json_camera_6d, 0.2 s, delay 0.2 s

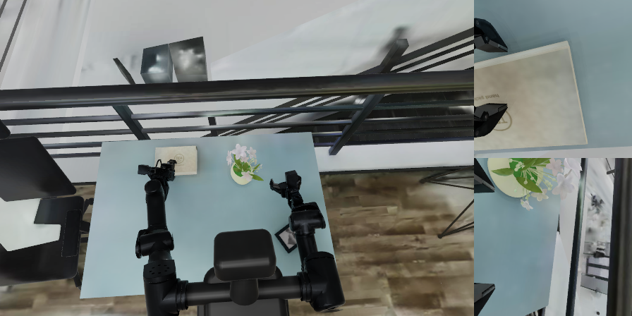R 219 90 1326, -16 -52 84, 98 -21 6, 107. L -340 64 1467, 8 -5 100, 13 -99 -6, 69. Camera 1416, -1 -38 -93
{"right": {"position": [0.219, 0.090, 1.326], "rotation": [-0.143, -0.830, -0.539, 0.977, -0.207, 0.059], "gripper": 0.107}, "left": {"position": [-0.340, 0.064, 1.467], "rotation": [-0.988, -0.135, 0.068, 0.131, -0.990, -0.059], "gripper": 0.069}}

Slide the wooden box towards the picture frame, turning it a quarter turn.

{"right": {"position": [0.219, 0.090, 1.326], "rotation": [-0.143, -0.830, -0.539, 0.977, -0.207, 0.059], "gripper": 0.107}, "left": {"position": [-0.341, 0.066, 1.469], "rotation": [-0.989, -0.135, 0.067, 0.132, -0.990, -0.055], "gripper": 0.069}}
